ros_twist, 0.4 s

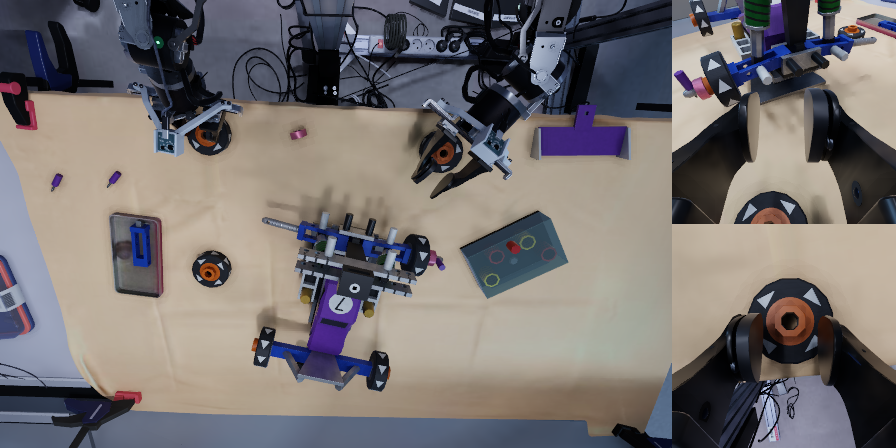R 187 -225 56, 62 -12 -78, -19 -98 0, 38. L 250 140 132, 79 -61 -4, -61 -79 -1, 29. Camera 120 12 679, 34 -2 -94, -2 100 -2

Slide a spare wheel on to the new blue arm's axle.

right_twist: {linear: {x: 0.011, y: -0.005, z: -0.041}, angular: {x: 0.00, y: 0.01, z: 0.00}}
right_gripper: {position: 0.000}
left_twist: {linear: {x: 0.000, y: 0.000, z: 0.000}, angular: {x: 0.00, y: 0.00, z: 0.00}}
left_gripper: {position: 0.029}
